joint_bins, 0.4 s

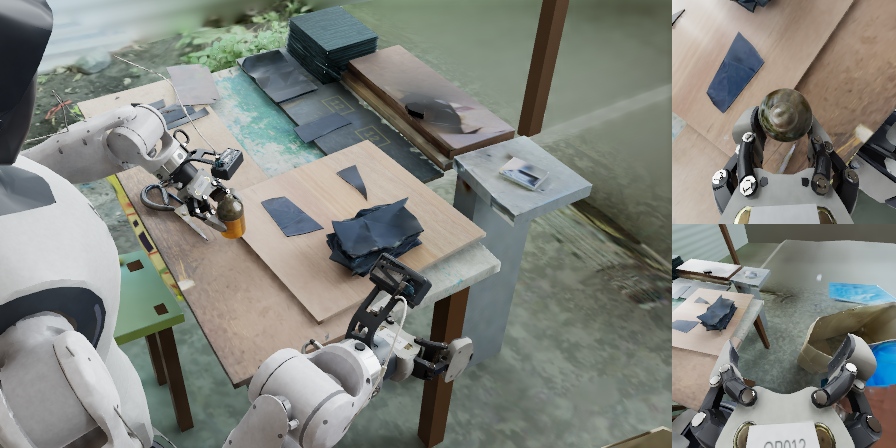R joints -79 -58 119 -130 -36 -9 78, 461 -341 291, 93 26 -27, 27 -96 1, 126. L joints 97 -49 -92 -118 39 -33 -62, 406 242 64, 49 -51 -71, -76 -65 -6, 56. Camera 25 -836 1035, 38 65 -66, 86 -50 0

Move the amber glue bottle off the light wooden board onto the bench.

128 128 128 128 128 128 128 255 85 121 123 197 157 136 142 82
